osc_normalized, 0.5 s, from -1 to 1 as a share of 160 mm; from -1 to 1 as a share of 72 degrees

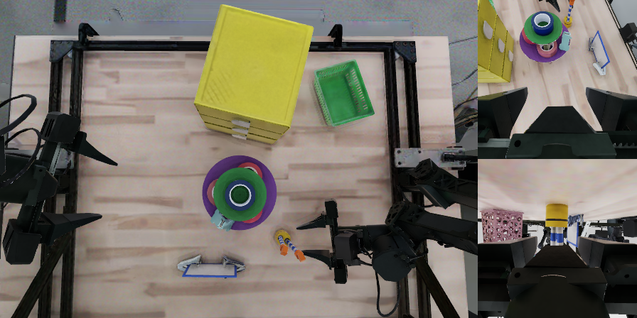R -146 -163 53, -10 94 -33, -99 -11 -3, 53. L -13 205 300, -16 -59 -79, -97 26 1, 78. Camera 1 3 699, 8 -2 -100, 0 -100 2

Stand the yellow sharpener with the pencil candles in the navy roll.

[0.011, -0.001, -0.040, -0.010, 0.021, -0.012, -0.36, 0.000, 0.000, 0.000, 0.000, 0.000, 0.000, -1.00]
